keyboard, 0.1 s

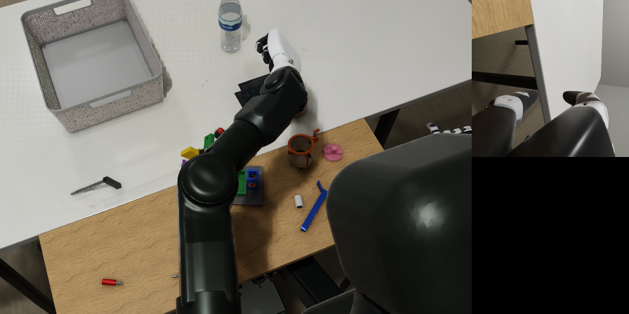R 449 1000 612, -25 49 83, -5 -87 49, 27, tips -21 52 217, -14 94 211, -21 60 145, -42 70 137, -64 81 133. L 73 866 676, -18 95 26, 35 -19 92, 69, tips 22 71 187, 15 157 183, 26 99 132, 45 106 120, 66 117 112. Camera 1107, 0 88 48, 100 0 0

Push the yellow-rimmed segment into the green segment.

R> z8 L> d2 f12 s2 i1 e1 j1 z7
